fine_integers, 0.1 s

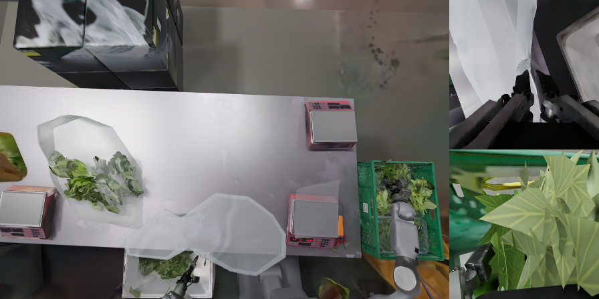R 689 -765 76, 59 -45 -67, -34 -89 30, 79. L 290 539 20, 57 -45 -69, -54 42 -73, 9. Camera 780 316 1458, 13 -1 -99, -9 -100 0
68903,-76456,7587,25232,-3018,9723,7861,29000,53906,1988,-11394,23429,-10130,939

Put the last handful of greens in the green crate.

68892,-76568,6782,25235,-3057,9690,7410,29014,53931,1999,-11391,23427,-10116,0
